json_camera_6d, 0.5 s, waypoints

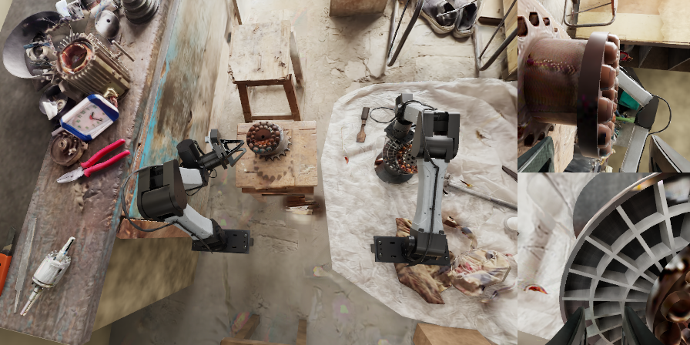R 589 -133 1137, 28 34 90, 61 66 -44, 25. L -62 -90 935, 90 -42 10, -6 -34 -94, 61. Camera 945, -18 -26 -95
{"right": {"position": [0.589, -0.133, 1.137], "rotation": [0.745, -0.667, 0.024, 0.608, 0.662, -0.438], "gripper": 0.025}, "left": {"position": [-0.062, -0.090, 0.935], "rotation": [-0.425, -0.841, 0.334, -0.060, -0.342, -0.938], "gripper": 0.061}}

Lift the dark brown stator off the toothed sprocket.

{"right": {"position": [0.585, -0.132, 1.106], "rotation": [0.749, -0.661, 0.048, 0.605, 0.653, -0.456], "gripper": 0.024}, "left": {"position": [-0.062, -0.090, 0.935], "rotation": [-0.414, -0.848, 0.330, -0.055, -0.339, -0.939], "gripper": 0.062}}
